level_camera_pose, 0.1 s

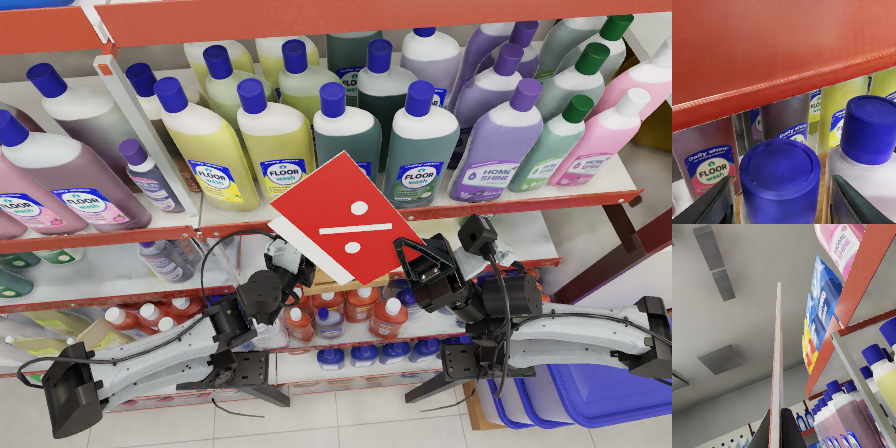R 84 455 216, -65 -73 22, -8 36 93, 3. L -67 727 359, 42 12 90, 91 0 -42, 45. Camera 959, -1 88 48, 100 1 0
R521614304435427522492536593003 L483682340542512590591500458045

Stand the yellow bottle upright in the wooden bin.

R521614304435427523492536593000 L482681337542513590591501458046
